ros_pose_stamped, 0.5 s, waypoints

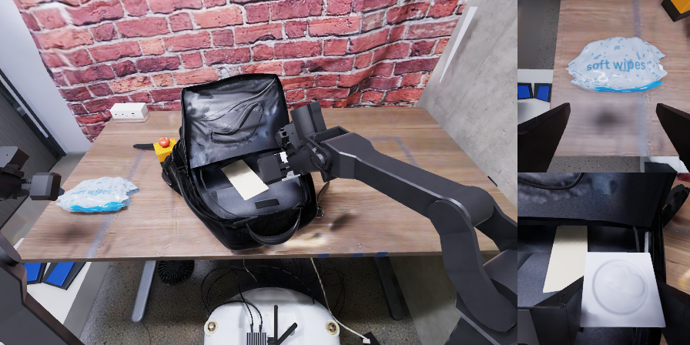R 464 -40 180, 65 27 -71, 39 -92 1, 49. L 385 573 162, 52 0 -85, 1 -100 0, 86. Camera 0 30 625, 70 1 -72, 0 -100 -1
right_pose: {position: {x: 0.4639, y: -0.0395, z: 0.1796}, orientation: {x: -0.906, y: -0.184, z: -0.375, w: 0.071}}
right_gripper: {position: 0.0493}
left_pose: {position: {x: 0.3851, y: 0.5726, z: 0.1623}, orientation: {x: -0.963, y: -0.006, z: -0.270, w: 0.000}}
left_gripper: {position: 0.0858}

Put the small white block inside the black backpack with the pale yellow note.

right_pose: {position: {x: 0.4794, y: 0.0542, z: 0.1306}, orientation: {x: -0.914, y: -0.230, z: -0.320, w: 0.094}}
right_gripper: {position: 0.0421}
left_pose: {position: {x: 0.3851, y: 0.5727, z: 0.1624}, orientation: {x: -0.963, y: -0.006, z: -0.270, w: 0.001}}
